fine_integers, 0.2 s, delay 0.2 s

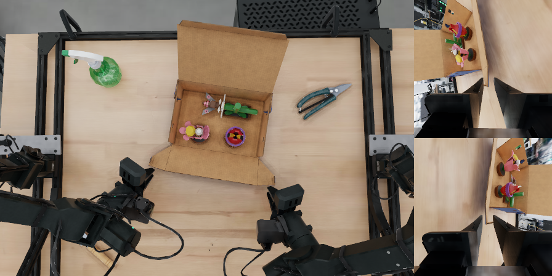R -67 -147 72, 68 34 -65, 68 4 73, 18. L -21 164 70, 53 -52 -67, -65 25 -71, 18. Camera -1 -3 847, 9 2 -100, 0 -100 -2
-6740,-14706,7158,16511,19904,10858,1825,-2094,16403,6991,-13831,23119,-11584,1827

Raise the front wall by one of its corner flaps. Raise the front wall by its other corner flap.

-5769,-14320,6229,16504,19871,10828,1876,-1186,15696,6106,-13889,23049,-11561,1880
